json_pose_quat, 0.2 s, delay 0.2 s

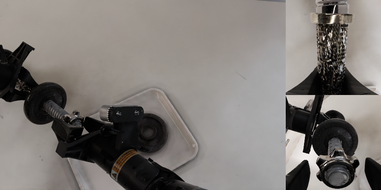R 305 134 119, 55 79 -28, 42 -55 -72, 68. L 396 262 63, 16 -41 -90, 82 -45 35, 23. Camera 92 -18 647, 48 5 -88, 11 -99 0
{"right": {"position": [0.305, 0.134, 0.119], "rotation": [0.474, -0.798, -0.046, -0.370], "gripper": 0.068}, "left": {"position": [0.396, 0.262, 0.063], "rotation": [0.226, 0.851, 0.473, -0.032], "gripper": 0.023}}

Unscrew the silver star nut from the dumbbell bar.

{"right": {"position": [0.303, 0.135, 0.117], "rotation": [0.571, -0.769, 0.216, -0.189], "gripper": 0.036}, "left": {"rotation": [0.226, 0.851, 0.473, -0.033], "gripper": 0.000}}
